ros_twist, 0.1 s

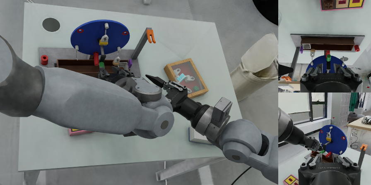R 503 -82 222, 72 60 -34, 64 -77 0, 30. L 560 10 177, 72 5 -69, -8 100 0, 33. Camera 161 195 880, 40 -33 -86, -13 -94 31

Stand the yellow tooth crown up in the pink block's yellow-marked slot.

right_twist: {linear: {x: 0.000, y: 0.000, z: 0.000}, angular: {x: 0.00, y: 0.00, z: 0.00}}
right_gripper: {position: 0.030}
left_twist: {linear: {x: 0.139, y: 0.009, z: 0.130}, angular: {x: -0.03, y: -0.42, z: -0.17}}
left_gripper: {position: 0.033}
